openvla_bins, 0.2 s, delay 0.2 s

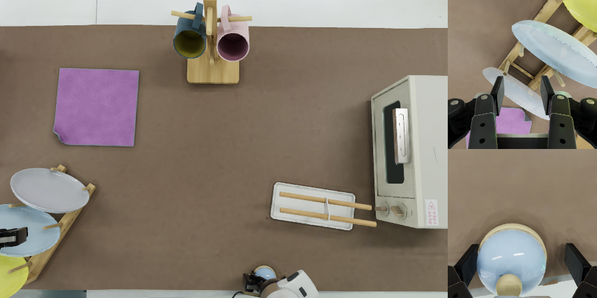R 125 364 834, 1 9 100, 98 18 -3, 87. L -445 179 618, -1 11 99, -99 10 -2, 42. Camera 875, 1 -12 -99

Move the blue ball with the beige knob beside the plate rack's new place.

129 127 128 130 129 129 255 128 128 128 128 128 128 123
